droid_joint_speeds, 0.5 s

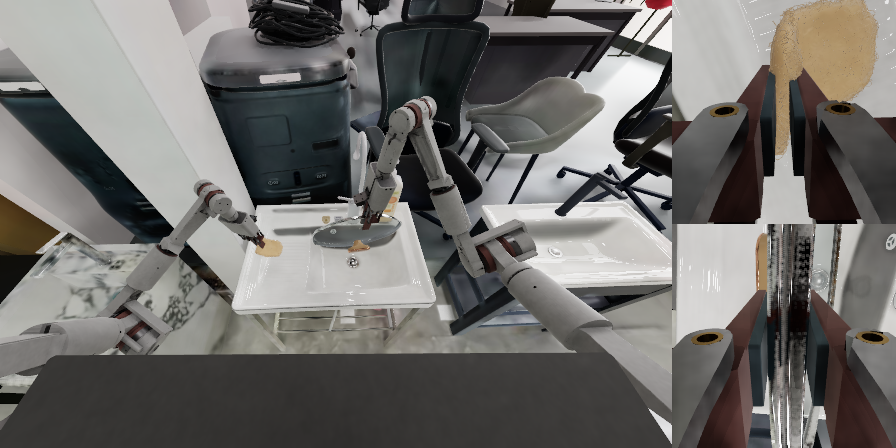R joints 155 -93 -118 -79 39 130 -57, 534 -92 254, 5 10 -99, 98 18 6, 14. L joints -111 -77 126 -108 -25 104 -26, 573 269 85, 14 -14 -98, -30 -95 9, 6. Torso joints 615. Base. Head 0 52. Camera 115 -1 778, 62 -1 -78, -1 -100 0

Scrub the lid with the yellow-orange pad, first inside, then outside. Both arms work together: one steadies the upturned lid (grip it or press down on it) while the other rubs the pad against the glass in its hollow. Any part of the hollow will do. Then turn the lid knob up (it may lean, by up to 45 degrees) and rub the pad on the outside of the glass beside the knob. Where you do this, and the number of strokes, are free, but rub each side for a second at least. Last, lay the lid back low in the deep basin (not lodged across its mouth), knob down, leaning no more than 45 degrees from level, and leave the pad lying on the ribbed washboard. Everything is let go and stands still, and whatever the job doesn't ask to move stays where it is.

[-0.03, -0.20, 0.29, 0.18, -0.46, 0.11, 1.01, 1.00, 0.00, 0.00, 0.00, 0.00, 0.00, 0.00, 0.00, 1.00, 0.000, 0.000, 0.000, 0.000, 0.00, 0.00]
